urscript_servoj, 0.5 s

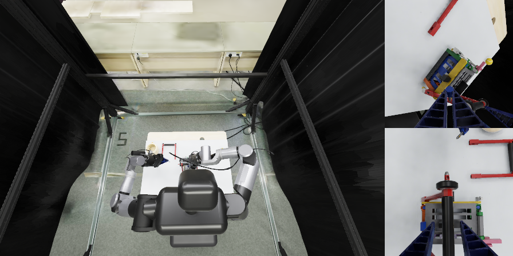R joints -87 -48 97 -112 106 -36 89, 295 24 203, 1 50 -87, 100 0 1, 37. L joints -7 45 -6 -97 83 71 42, 331 194 171, 21 -63 -75, 63 -50 60, 9. Camera 40 -1 1440, 42 -1 -91, -2 -100 1
servoj([-1.5242, -0.8342, 1.6985, -1.9586, 1.8486, -0.6287, 1.5613]) # right
rq_move(165) # right
servoj([-0.1308, 0.7786, -0.1030, -1.6912, 1.4499, 1.2357, 0.7416]) # left
rq_move(233) # left

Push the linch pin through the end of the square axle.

servoj([-1.5160, -0.8351, 1.6898, -1.9585, 1.8497, -0.6341, 1.5591]) # right
rq_move(164) # right
servoj([-0.1283, 0.7488, -0.1047, -1.7167, 1.5126, 1.2294, 1.1096]) # left
rq_move(255) # left
